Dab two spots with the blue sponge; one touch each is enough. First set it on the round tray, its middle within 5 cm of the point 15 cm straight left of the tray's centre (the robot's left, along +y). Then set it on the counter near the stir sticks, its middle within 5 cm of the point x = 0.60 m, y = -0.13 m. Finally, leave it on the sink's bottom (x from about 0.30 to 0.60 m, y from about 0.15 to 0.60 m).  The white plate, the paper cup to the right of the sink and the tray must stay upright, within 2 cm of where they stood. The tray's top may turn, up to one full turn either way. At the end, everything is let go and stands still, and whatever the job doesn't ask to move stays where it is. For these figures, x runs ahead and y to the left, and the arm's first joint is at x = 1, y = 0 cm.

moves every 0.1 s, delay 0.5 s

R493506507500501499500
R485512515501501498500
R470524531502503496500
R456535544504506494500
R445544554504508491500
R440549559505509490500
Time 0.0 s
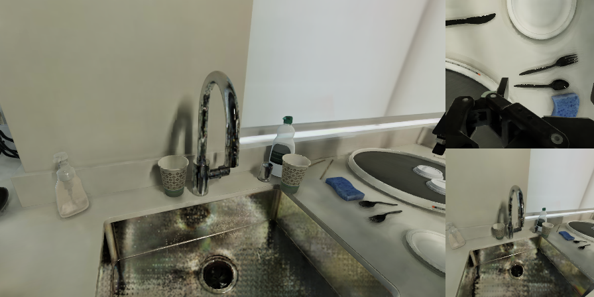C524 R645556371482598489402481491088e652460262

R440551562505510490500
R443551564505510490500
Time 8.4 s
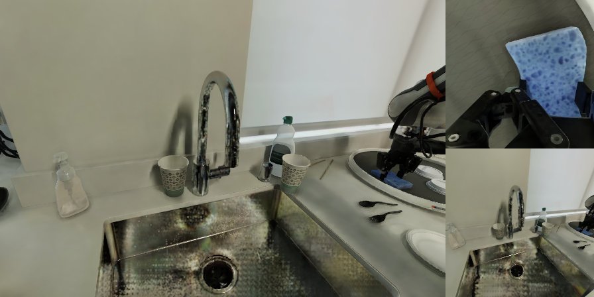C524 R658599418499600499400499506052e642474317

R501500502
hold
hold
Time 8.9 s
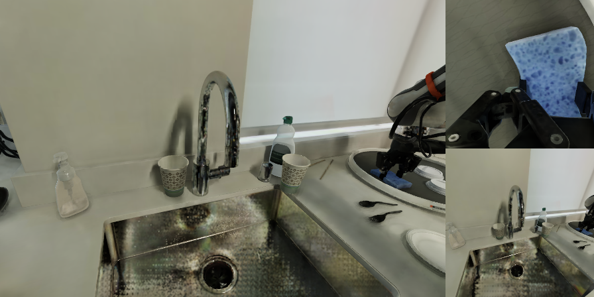C524 R658599419500600500400500505052e642474318

R500489499
R499478499
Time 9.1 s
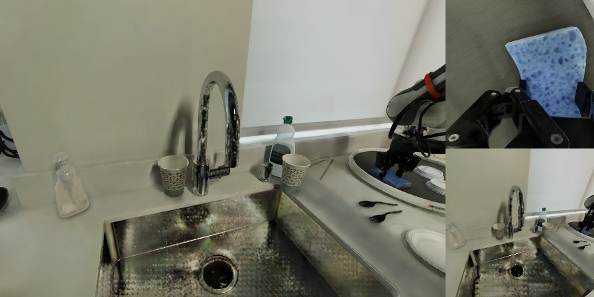C524 R658599420500600500400500505052e642474318

R482462497
R466448493
R441451489
R425460486
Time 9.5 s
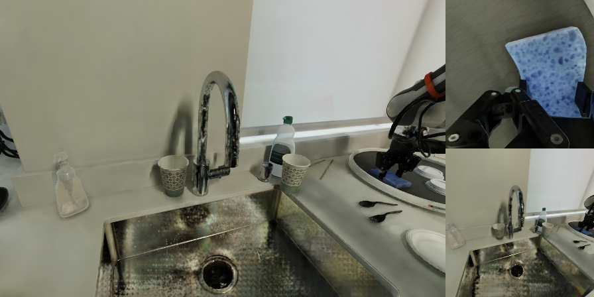C524 R658599420500600500400500505052e642474318

R419482484498502498490
R418502483498502498490
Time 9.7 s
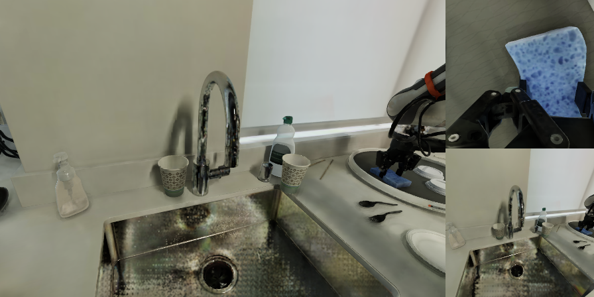C524 R658598421500600501400500505052e642474318

R436523483498503497490
R454538485498503497490
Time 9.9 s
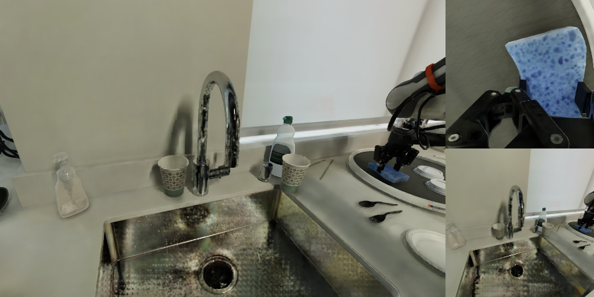C524 R653592422499600501400499504052e641472316

R477543490500503497490
R491542494500503497490
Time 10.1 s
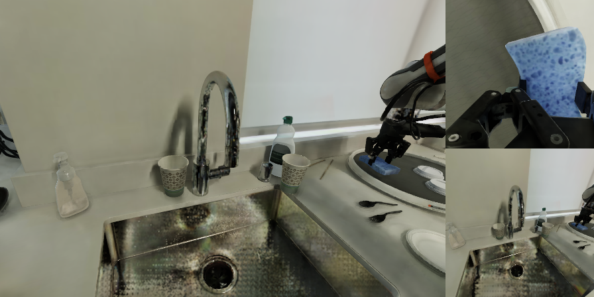C524 R641586422497600501400497503052e639471313

R498532495500503497490
R499521496501502498490
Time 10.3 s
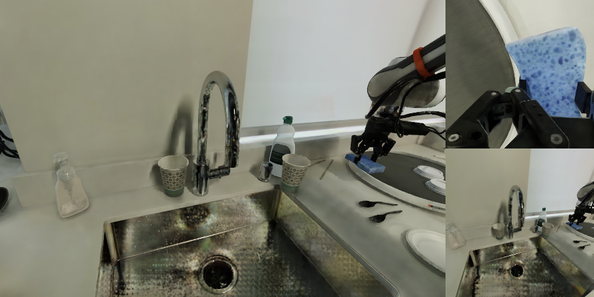C524 R627586421497600501400497503052e636470312

R498512496
R498507495
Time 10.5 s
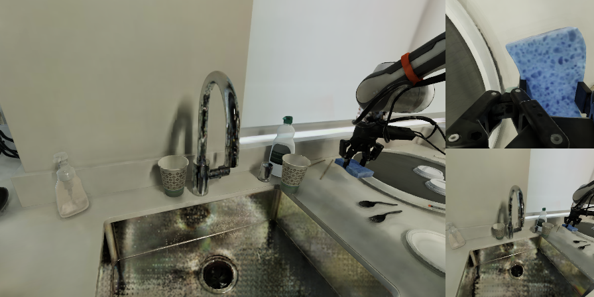C524 R618593419497600499400497503052e633472314

R498505494
R498505494
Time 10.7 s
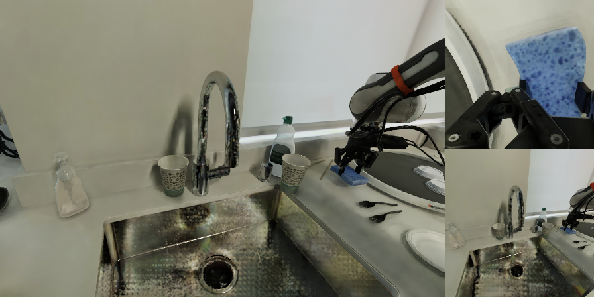C524 R618598418498600499400498503052e632474316

R498503494
R498502494
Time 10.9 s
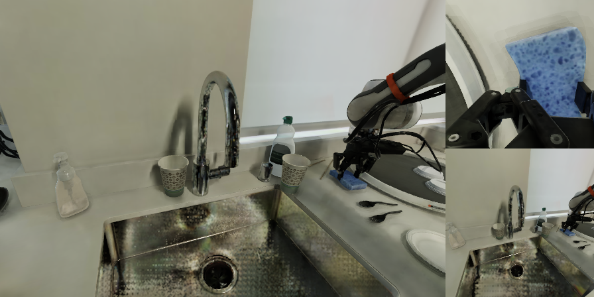C524 R618602419499600499400499503052e631475318

R498501494
R498501494
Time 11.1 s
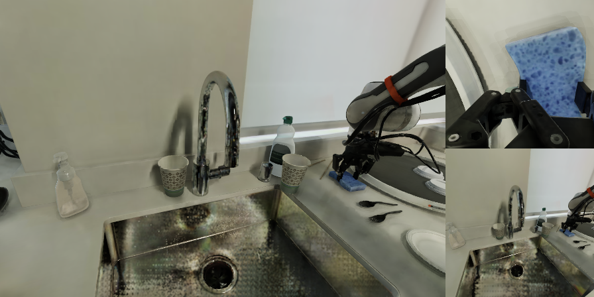C524 R618604419499600500400499503052e631476319

R498501493
R499500494
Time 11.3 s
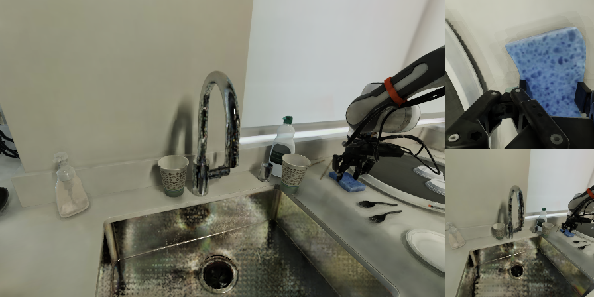C524 R619604419499600500400499503052e631476319

R500499494
R501499494
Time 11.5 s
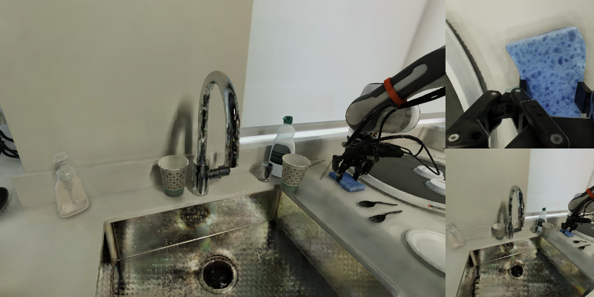C524 R618604419499600500400499503052e631476319

R502499495
R502499497
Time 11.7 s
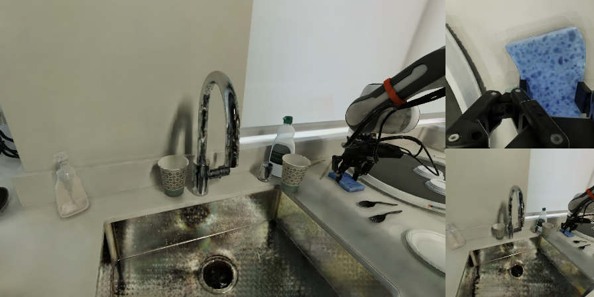C524 R618605419499600500400499504052e631476319

R502499499
R502499500
